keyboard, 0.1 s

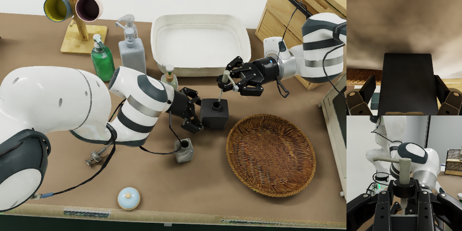R 166 639 493, -91 -6 -40, -40 0 91, 35. L 143 814 489, 81 59 2, -3 1 100, 87. Camera 851, 3 86 52, 100 -4 0

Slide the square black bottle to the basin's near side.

R> x34
